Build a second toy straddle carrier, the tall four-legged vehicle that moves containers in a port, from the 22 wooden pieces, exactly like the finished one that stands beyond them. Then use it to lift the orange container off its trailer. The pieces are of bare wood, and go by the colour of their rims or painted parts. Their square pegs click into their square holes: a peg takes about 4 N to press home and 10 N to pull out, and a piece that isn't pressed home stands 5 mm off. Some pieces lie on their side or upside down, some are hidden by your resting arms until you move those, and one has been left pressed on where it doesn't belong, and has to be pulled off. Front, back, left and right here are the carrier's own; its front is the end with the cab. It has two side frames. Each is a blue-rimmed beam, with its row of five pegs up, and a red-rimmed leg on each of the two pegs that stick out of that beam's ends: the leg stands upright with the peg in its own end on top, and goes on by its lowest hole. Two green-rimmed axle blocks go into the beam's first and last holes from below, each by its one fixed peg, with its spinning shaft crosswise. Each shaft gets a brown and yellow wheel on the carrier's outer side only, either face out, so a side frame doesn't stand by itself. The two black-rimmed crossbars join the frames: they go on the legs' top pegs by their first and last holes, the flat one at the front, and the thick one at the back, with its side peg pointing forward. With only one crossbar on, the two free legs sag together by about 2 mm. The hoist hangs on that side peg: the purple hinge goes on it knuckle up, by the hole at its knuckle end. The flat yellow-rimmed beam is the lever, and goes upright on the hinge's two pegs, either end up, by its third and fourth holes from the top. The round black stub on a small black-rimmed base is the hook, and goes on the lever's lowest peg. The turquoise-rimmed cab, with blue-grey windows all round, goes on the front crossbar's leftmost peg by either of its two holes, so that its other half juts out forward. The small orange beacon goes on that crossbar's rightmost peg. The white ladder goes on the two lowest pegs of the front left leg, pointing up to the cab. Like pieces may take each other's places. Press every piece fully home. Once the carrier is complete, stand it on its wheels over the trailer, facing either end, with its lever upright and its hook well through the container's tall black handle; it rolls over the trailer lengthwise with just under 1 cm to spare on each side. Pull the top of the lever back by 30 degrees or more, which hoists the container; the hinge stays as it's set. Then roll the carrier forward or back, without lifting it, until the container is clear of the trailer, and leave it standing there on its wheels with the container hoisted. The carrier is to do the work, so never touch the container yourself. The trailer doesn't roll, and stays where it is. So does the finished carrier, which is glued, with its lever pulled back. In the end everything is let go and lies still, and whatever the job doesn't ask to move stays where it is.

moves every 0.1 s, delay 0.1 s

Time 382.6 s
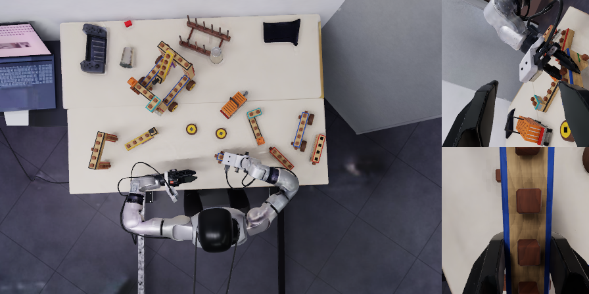C587 R513858254464592512521496598031e564814231 L474820239599503514503592460051e414812195

R499497495497500500490
R500498497
R501499498
Re501494500
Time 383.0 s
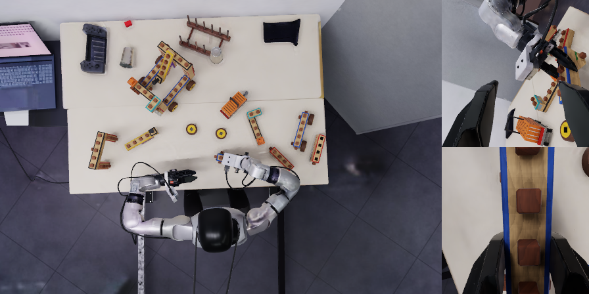C587 R512857253464593510521497598031e564811231 L474820239599503514503592460051e414812195

Re501494500
R500502498
R500503497
R500502498
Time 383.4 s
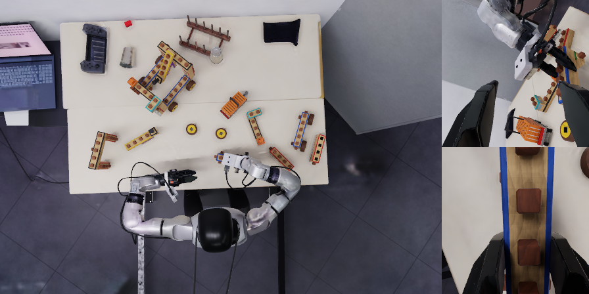C587 R512857253464593510521497598031e564810231 L474820239599503514503592460051e414812195

R500502498
R500501498
R500501499
hold
